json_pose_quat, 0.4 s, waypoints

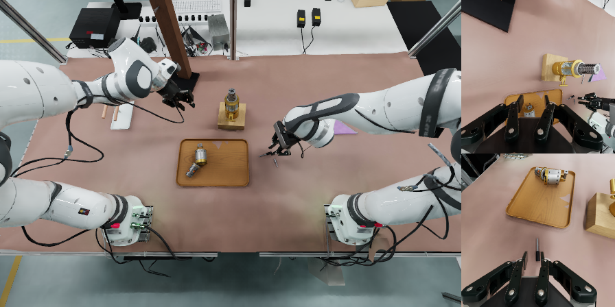R 289 -189 64, -14 47 -87, 96 28 0, 32. L 445 220 225, 0 -40 -91, 1 -91 40, 52. Camera -53 17 935, 35 1 -94, -1 -100 -1
{"right": {"position": [0.289, -0.189, 0.064], "rotation": [0.201, -0.581, -0.774, -0.150], "gripper": 0.032}, "left": {"position": [0.445, 0.220, 0.225], "rotation": [0.207, 0.978, 0.004, -0.001], "gripper": 0.052}}

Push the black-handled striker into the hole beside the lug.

{"right": {"position": [0.292, -0.188, 0.056], "rotation": [0.211, -0.571, -0.778, -0.156], "gripper": 0.031}, "left": {"rotation": [0.208, 0.978, 0.007, 0.000]}}
